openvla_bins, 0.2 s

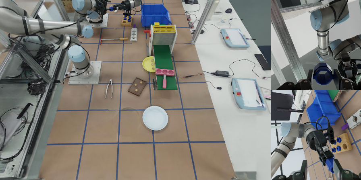R -209 -675 1119, 51 -42 75, -24 76 60, 48. L -194 -721 1245, -73 50 -47, 68 44 -59, 39. Camera 998, -1 -50 -87

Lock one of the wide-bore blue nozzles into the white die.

128 128 128 128 128 128 141 138 130 112 126 92 137 0
